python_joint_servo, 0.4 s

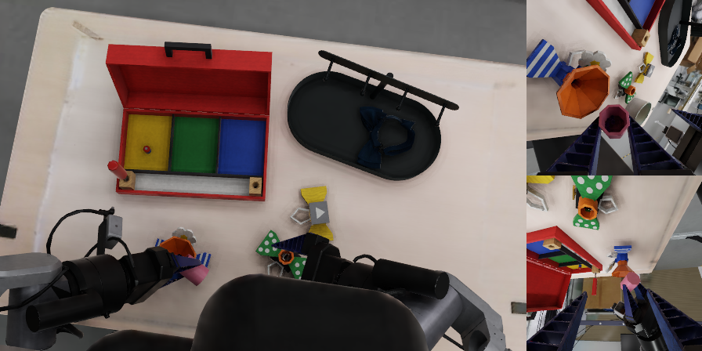R joints -3 -46 47 -121 -54 39 48, 179 4 156, 12 69 -71, -99 16 -1, 81. L joints -9 73 -69 -118 -5 6 -46, 170 138 118, 32 -61 -72, 50 -54 68, 34. Camera 137 10 1222, 18 2 -98, 14 -99 0
right.servo_j([-0.060, -0.803, 0.819, -2.111, -0.934, 0.686, 0.834])
right.gripper.move(0.081)
left.servo_j([-0.152, 1.272, -1.208, -2.052, -0.092, 0.097, -0.810])
left.gripper.move(0.034)

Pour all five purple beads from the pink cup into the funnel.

right.gripper.move(0.082)
left.servo_j([-0.312, 1.234, -1.341, -1.713, 0.004, -0.406, -0.944])
left.gripper.move(0.000)
